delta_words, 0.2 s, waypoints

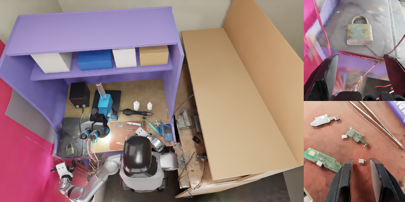R -77 1191 405, -52 75 41, 62 0 78, 20. L -500 1140 230, -24 44 87, 96 -1 26, 57. Camera 1204, 0 87 50, 100 0 0

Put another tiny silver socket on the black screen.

R right 1 down 4 near 1 tipaway 0 open 1 L right 0 tipaway 0 open 1
